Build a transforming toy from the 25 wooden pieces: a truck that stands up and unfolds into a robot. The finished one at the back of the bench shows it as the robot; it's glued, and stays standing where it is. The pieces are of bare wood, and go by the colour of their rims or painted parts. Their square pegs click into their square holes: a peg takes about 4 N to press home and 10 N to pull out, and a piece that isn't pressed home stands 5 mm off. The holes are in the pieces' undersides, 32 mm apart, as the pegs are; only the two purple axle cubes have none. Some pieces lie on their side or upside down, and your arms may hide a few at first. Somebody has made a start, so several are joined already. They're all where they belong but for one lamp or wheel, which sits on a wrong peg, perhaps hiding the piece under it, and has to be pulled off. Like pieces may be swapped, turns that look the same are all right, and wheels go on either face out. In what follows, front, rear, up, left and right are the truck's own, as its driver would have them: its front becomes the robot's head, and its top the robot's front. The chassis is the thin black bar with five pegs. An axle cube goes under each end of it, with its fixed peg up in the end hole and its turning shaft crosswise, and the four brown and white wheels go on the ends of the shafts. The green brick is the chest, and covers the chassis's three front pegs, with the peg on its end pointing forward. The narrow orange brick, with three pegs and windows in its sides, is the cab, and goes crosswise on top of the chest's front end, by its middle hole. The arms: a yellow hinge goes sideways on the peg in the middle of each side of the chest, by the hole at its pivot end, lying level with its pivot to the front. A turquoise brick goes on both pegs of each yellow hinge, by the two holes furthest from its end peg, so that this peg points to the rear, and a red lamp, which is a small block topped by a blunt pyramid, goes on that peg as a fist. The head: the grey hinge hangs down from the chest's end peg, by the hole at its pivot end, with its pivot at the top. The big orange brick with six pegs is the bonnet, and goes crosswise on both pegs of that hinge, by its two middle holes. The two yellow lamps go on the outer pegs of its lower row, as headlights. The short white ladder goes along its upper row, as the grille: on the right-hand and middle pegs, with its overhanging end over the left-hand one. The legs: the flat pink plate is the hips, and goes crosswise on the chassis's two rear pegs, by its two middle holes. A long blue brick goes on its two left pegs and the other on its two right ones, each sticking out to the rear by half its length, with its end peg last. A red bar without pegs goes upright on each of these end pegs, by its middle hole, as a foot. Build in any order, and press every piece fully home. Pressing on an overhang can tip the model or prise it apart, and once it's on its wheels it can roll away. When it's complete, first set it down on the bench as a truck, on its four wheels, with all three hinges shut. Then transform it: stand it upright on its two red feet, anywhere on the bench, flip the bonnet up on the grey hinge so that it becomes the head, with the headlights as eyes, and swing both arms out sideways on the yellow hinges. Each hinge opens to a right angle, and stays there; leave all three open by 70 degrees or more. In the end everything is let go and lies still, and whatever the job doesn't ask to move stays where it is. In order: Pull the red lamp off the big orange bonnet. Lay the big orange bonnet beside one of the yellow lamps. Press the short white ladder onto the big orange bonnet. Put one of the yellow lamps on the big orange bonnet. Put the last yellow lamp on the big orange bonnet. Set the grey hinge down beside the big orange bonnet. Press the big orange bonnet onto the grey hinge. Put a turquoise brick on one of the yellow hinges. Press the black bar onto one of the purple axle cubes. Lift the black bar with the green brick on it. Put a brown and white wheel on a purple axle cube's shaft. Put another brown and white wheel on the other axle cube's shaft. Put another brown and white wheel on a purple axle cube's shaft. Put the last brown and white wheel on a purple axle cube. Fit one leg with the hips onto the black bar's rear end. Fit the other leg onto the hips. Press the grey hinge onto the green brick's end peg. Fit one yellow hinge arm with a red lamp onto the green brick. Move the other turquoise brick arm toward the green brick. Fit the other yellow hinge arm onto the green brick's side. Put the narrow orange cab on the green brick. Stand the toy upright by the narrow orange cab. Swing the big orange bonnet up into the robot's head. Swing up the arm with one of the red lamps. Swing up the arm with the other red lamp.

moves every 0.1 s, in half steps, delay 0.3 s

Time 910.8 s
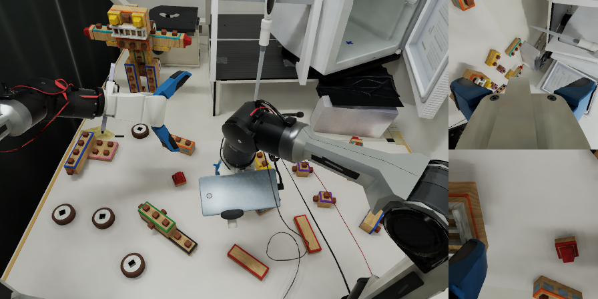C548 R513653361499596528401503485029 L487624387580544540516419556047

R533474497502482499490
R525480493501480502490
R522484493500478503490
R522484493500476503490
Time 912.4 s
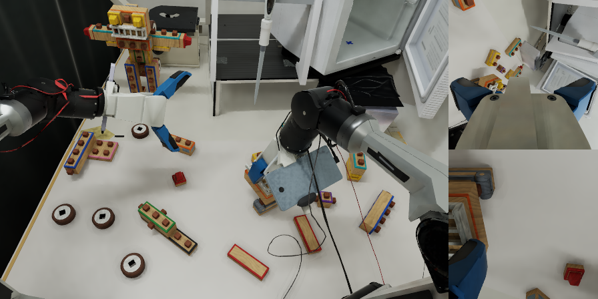C548 R529650362488597521414500449029 L487624387580544540516419556047

R492488499
R493490501
R496494501
R498496501
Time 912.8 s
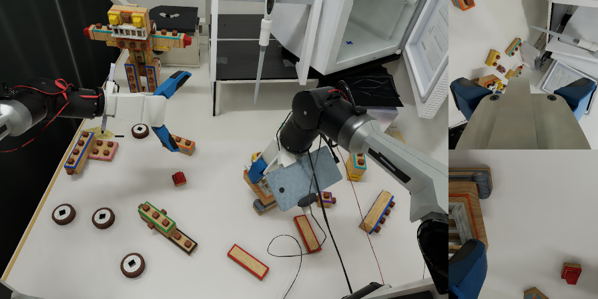C548 R529650361487597521414499448029 L487624387580544540516419556047

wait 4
R503504495
R509508485
R514512479
R515516480
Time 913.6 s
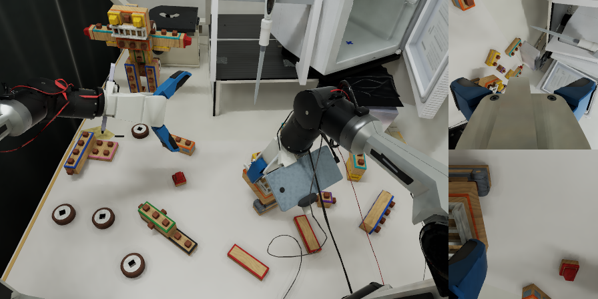C548 R528649361486597521415499448029 L487624387580544540516419556047

R511512489
R511512491500502503490
R509510493
R511512491
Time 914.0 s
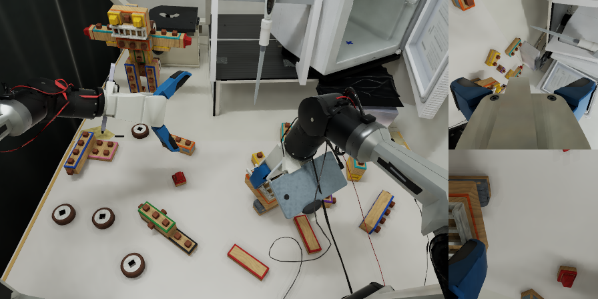C548 R530650358486597521415499448029 L487624387580544540516419556047

R508510494
R508512497
R504516499
R504516499
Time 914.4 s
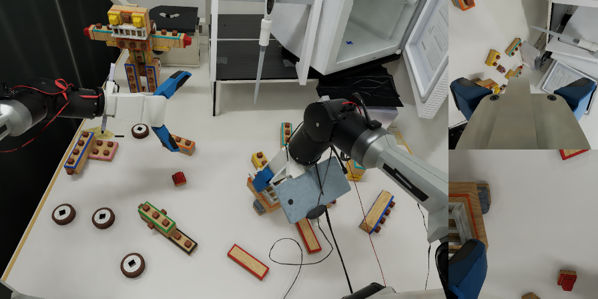C548 R531651356485597521415498448029 L487624387580544540516419556047

R503512500
R501506502
R502504503
R502504503
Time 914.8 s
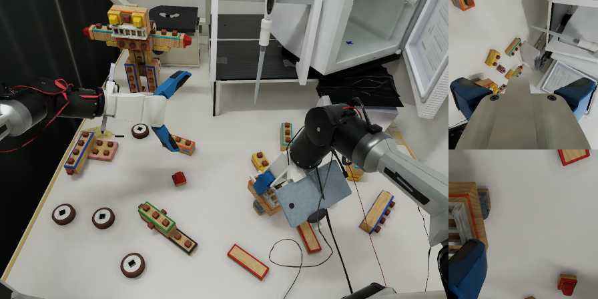C548 R532652355485597521415498448029 L487624387580544540516419556047

R501504502
R501504502
hold
hold
hold
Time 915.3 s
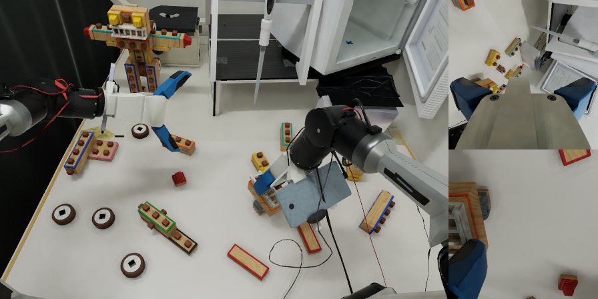C548 R532653356485597521415498448029 L487624387580544540516419556047

hold
R500506500
R500512500
R500516500
R501516502497498500490
R502512499
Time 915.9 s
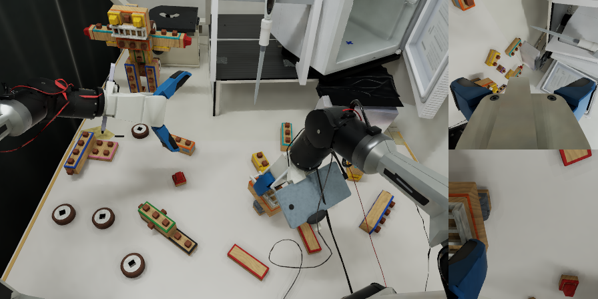C548 R532654356485597521414498448029 L487624387580544540516419556047

R500508500
R499508498
R500508497
R500508497
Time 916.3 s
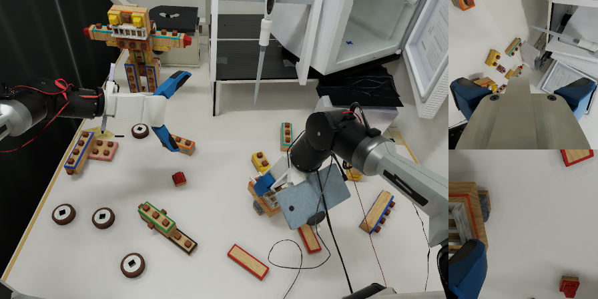C548 R532655356484596522415498448029 L487624387580544540516419556047

R499508498
R499508498
R499504498
hold
hold
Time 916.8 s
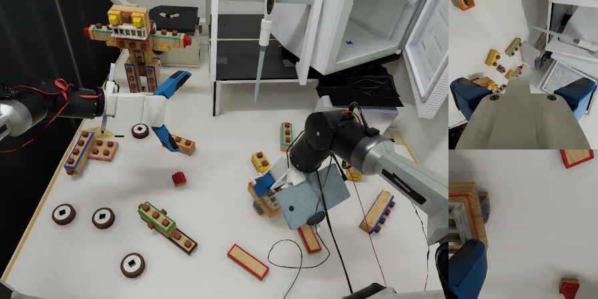C548 R532655356484597521415497448029 L487624387580544540516419556047

R508522484492500496490
R514540469485500494490
R518552455480500490490
R524566443473500488490
R524564440473500488490
R524558443474500490490
R522552444477500490490
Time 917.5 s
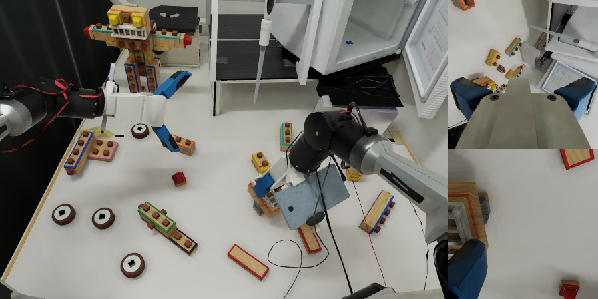C548 R532656356485597520415497448029 L487624387580544540516419556047

R524550446477500490490
R514528469488500494490
R504504492499500498490
R502496499500500500490
R499488506504500502490
R500490503
R500492500
R500492500
R500492500
R500492500
R500492500
R500494500
R500494500
R500494500
R500496500
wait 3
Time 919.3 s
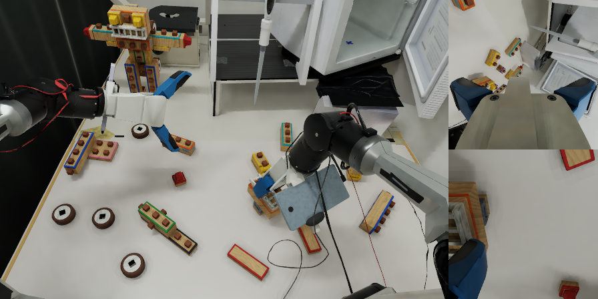C548 R532656356485597520415497448029 L487624387580544540516419556047

R500498500500500500514
R500498500500500500510
R500500500500500500508
hold
R502504499
R502504499
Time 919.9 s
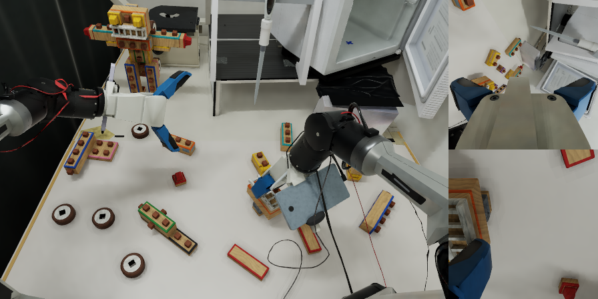C548 R532655356484596521415498448039 L487624387580544540516419556047

R503484498
R506464498
R509458528499510498500
R514464553499518498500
R515480554498520497500
R519494564498522497500
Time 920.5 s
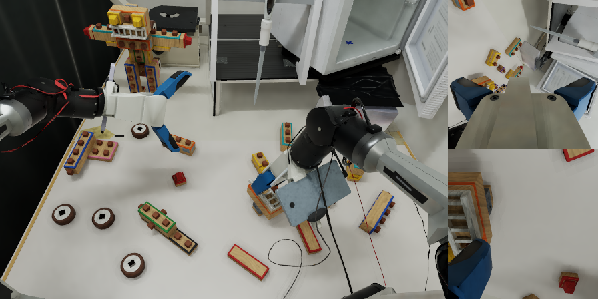C548 R532652357484596522415498448039 L487624387580544540516419556047

R524502570496522495500
R527504573496524495500
R529508576496524495500
R532512579498526497500
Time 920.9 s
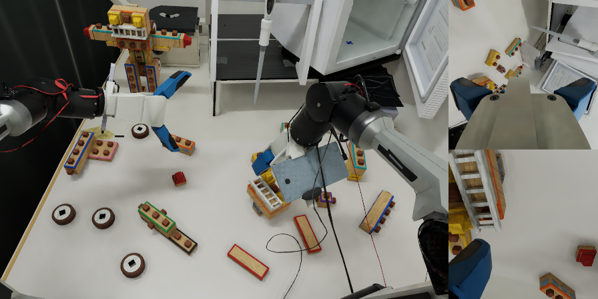C548 R533646367485596524410497456039 L487624387580544540516419556047

R532514576498524497500
R535518574499524496500
R538522577498526494500
R540522573498524494500
